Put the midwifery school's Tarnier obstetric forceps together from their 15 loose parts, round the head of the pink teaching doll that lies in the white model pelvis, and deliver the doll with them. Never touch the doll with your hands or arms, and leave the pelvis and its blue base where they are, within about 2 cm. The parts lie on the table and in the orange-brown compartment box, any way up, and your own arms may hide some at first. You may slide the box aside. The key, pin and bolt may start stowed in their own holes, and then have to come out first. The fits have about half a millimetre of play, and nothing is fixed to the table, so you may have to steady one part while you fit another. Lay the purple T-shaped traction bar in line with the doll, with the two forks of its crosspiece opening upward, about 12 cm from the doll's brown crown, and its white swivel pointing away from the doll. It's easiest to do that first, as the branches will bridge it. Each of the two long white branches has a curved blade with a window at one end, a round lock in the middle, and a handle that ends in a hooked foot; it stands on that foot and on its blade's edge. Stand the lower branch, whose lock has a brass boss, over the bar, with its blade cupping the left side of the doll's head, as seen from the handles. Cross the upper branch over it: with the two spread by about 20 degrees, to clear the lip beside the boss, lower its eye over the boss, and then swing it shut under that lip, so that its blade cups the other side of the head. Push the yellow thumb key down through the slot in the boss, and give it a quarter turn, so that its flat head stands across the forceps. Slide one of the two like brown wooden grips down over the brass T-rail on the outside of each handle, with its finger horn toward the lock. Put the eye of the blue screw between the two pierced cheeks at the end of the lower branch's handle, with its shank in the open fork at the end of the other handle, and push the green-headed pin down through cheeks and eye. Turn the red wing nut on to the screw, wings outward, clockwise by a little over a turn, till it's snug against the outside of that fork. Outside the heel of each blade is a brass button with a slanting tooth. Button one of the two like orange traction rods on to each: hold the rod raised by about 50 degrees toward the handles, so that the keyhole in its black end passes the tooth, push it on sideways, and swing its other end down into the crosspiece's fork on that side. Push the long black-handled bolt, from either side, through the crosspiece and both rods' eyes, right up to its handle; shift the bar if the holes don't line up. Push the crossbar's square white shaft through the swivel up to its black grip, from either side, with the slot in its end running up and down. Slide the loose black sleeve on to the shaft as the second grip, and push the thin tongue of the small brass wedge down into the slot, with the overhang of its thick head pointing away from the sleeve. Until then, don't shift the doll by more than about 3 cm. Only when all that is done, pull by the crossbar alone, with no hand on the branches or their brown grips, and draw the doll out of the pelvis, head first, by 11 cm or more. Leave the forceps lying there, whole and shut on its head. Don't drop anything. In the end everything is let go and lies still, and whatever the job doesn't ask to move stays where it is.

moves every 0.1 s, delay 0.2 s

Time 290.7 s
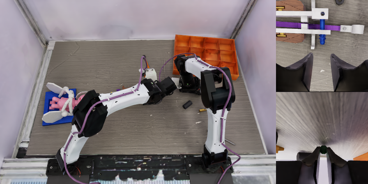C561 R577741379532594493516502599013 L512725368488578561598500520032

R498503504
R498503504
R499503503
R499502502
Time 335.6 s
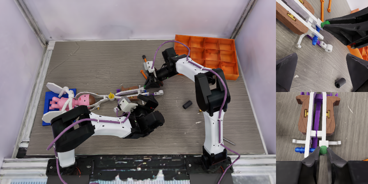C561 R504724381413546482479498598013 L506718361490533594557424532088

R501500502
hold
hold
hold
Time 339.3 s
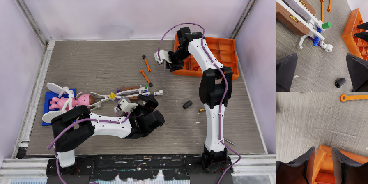C561 R540720408451587506474479594032 L506718361490533594557424532088

R549502509502497475500
R553502507501497474500
R557503506500497472500
R551502506500497475500
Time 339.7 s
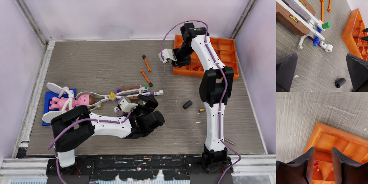C561 R550719411467594509468480593032 L506718361490533594557424532088

R555505508499496473500
R555508507498496473500
R551508508498496474500
R546513506497497477500
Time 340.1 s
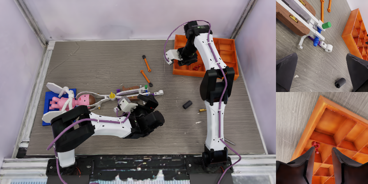C561 R562719415484598511462484591032 L506718361490533594557424532088

R540514506497497479500
R535515506498497482500
R531514506498498484500
R528511505499498486500
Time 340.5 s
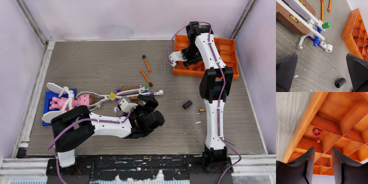C561 R570722417497600509459490590032 L506718361490533594557424532088

R525510505499498487500
R523509506499499488500
R522511505499499488500
R522511505499499488500
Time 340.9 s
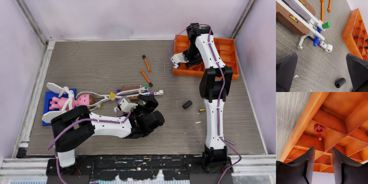C561 R574724418503600509456494590032 L506718361490533594557424532088

R522509505499499489500
R520507503499499490500
R518507502498500491500
R516505502499500491500
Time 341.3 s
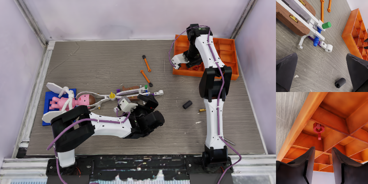C561 R576726419506599508455495589032 L506718361490533594557424532088

R515503502499500492500
R514502501499500492500
R514501500499500492500
R513501500499500493500
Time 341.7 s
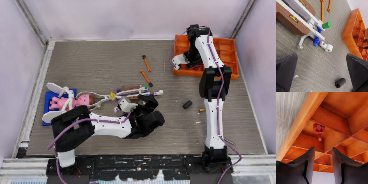C561 R577727420507599508455496589032 L506718361490533594557424532088

R510500500500500495500
R507500500500500497500
R503500500
hold
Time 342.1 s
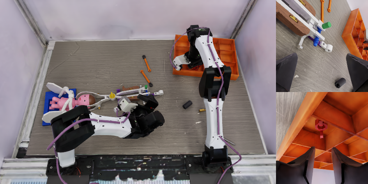C561 R580728420513599508455499589032 L506718361490533594557424532088

hold
R498501499
R498501499
R498501499
R498501499
hold
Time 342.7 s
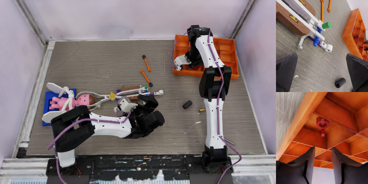C561 R580728420514599508455500589032 L506718361490533594557424532089

hold
hold
R499498501
R499498500
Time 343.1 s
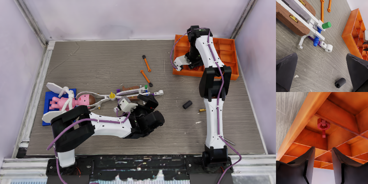C561 R580728419514599507455500589032 L506718361490533594557424532088

R499498500
R499498500
R499497501
R500497501
R501504502500499500492
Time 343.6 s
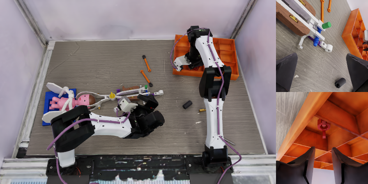C561 R580729419514599507455500589032 L506718361490533594557424532089

R501511503500498500492
R501514503500498500494
R502517502
R503514503
R503511504
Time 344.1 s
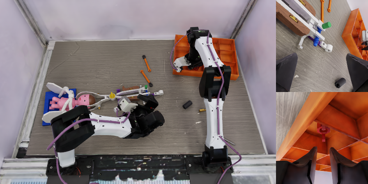C561 R580732419514599506454501589025 L506718361490533594557424532088

R504510504
R504507503
R504509502
R505511501
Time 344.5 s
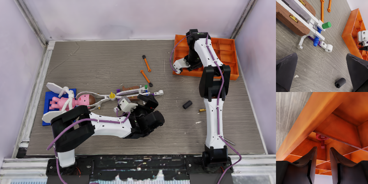C561 R580734420514599507453500588025 L506718361490533594557424532088

R505511501
R505507501
R504506500
R504506499
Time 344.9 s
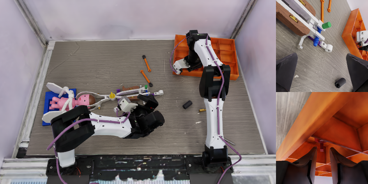C561 R581736421514599508453499588025 L506718361490533594557424532088

R503506499
R503505499
R503505499
R502505499
R501504499
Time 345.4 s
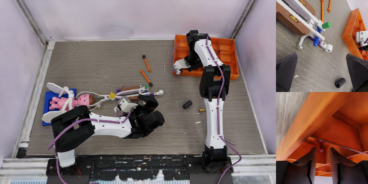C561 R581736421514599508453499588025 L506718361490533594557424532089

R500504499
R499504499
R499504499
R499504499
R499503499
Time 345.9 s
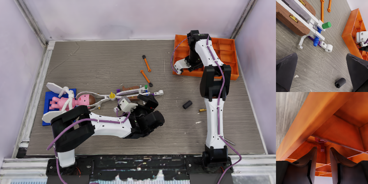C561 R582737421514599508453500588025 L506718361490533594557424532088

hold
hold
R500499500500500499475
R500499500500500499475
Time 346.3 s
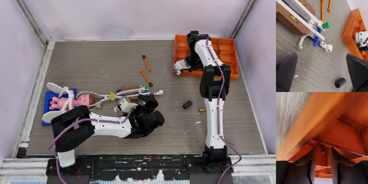C561 R582738421514599507453500588025 L506718361490533594557424532089

R500499500500500500486
hold
hold
hold
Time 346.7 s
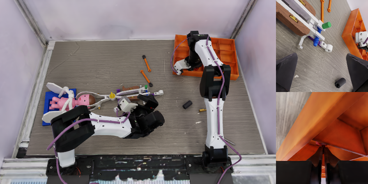C561 R582738421514599507453500588005 L506718361490533594557424532089

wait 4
R499497501
R499494501
R500486501
R500477501
R495462493501504500495
R491451485500508501495
R484450470498516502495
R479445460499522503495
